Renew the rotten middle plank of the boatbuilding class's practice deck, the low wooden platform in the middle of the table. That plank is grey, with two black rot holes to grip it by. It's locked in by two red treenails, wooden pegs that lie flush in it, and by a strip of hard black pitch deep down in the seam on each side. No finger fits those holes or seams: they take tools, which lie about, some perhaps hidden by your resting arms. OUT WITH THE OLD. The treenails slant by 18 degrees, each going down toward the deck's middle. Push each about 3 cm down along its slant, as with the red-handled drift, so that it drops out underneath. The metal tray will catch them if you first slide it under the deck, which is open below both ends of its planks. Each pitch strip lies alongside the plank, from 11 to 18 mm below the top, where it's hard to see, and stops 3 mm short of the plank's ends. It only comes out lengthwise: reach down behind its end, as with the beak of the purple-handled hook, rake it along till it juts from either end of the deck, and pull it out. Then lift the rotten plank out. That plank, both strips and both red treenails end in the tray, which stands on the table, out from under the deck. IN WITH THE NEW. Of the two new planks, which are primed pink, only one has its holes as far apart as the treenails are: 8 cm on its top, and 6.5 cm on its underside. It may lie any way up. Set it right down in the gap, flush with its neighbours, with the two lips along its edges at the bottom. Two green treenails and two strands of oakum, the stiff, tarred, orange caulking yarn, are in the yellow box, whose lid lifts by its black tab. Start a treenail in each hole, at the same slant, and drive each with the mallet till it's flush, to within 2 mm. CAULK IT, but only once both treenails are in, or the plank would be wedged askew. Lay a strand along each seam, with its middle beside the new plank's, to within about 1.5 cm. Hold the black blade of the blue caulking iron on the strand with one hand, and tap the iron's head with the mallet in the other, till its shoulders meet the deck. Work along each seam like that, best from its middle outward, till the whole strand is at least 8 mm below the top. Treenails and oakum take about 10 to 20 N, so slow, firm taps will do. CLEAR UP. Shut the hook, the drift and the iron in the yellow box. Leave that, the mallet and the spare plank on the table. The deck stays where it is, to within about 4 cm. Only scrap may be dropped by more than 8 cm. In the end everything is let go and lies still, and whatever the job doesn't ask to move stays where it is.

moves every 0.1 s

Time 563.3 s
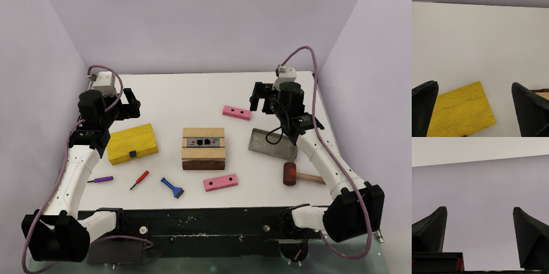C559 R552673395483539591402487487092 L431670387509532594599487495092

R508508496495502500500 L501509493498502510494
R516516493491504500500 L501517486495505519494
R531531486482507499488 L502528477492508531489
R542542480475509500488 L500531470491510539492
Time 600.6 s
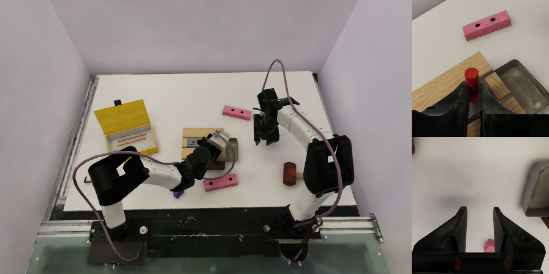C559 R557716374499597526400499500038 L512706373542513590585527455013

L499504500
L499504500
L499504500
L499504500
L499504500
L502499499
L505495499
L507489499
L509483500
L511477500
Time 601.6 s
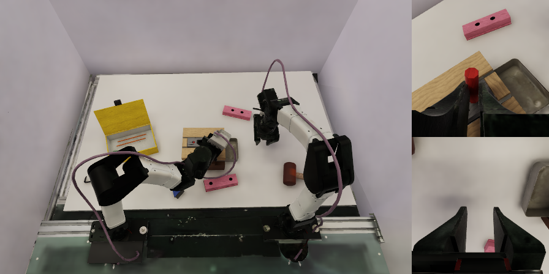C559 R557716374499597526400499500038 L512706373542516589585528455013

L513471500
L515462499
L518454499502501497490
L520447499504502496490
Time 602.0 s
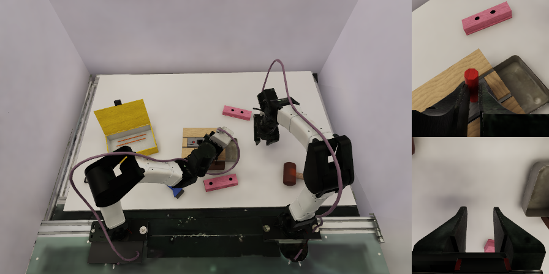C559 R557716374499597526400499500038 L512706373540522589584529455013

L521439499506502494490
L520439500508502492490
L520439500509502491490
L520439500510503489490
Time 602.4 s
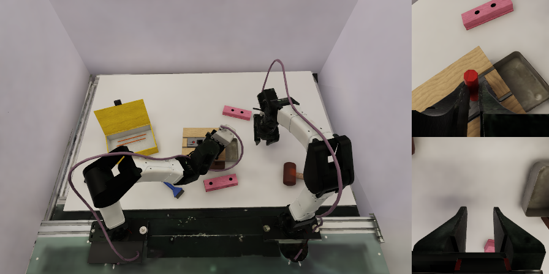C559 R557716374499597526400499500038 L512706374538528588583531454013

L520439500511503489490
L501433501511496481490
L483428503512489473490
L460423503512480464490
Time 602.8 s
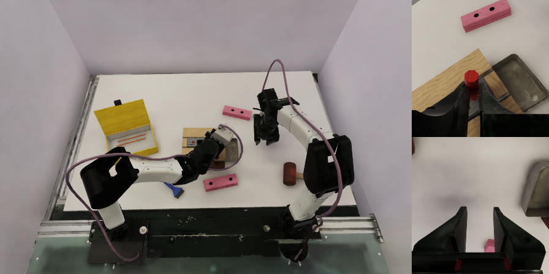C559 R557716374499597526400499500038 L512702372540525588585525454013

L438424504511471457490
L424438506509464457490
L413447511507459459490
L427471508505465461490
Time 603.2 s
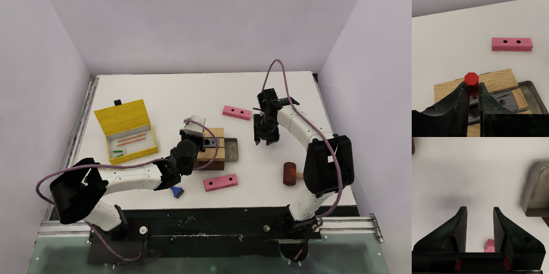C559 R557716374499597526400499500038 L493688373519509598598498481013

L442492503504472465490
L464507501503480472490
L481513499504487477490
L495508500505492481490
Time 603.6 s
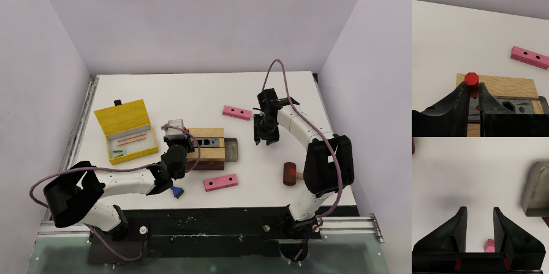C559 R557716374499597526400499500038 L482693372503507600598481499013

L502507501505495485490
L503498501505496488490
L503490500505497489490
L501488499505497490490
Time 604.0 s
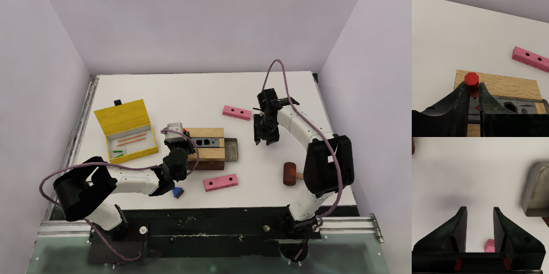C559 R557716374499597526400499500038 L482696373500506600597477501013

L501489499504498491490
L500490499504498492490
L500491499503498493490
L500493499503499494490
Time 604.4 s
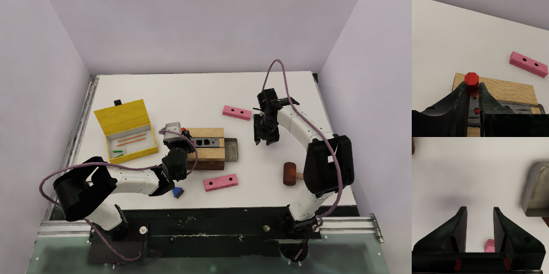C559 R557716374499597526400499500038 L481695373499504600596473502013

L501495499502499496490
L502497498
L502499499
hold
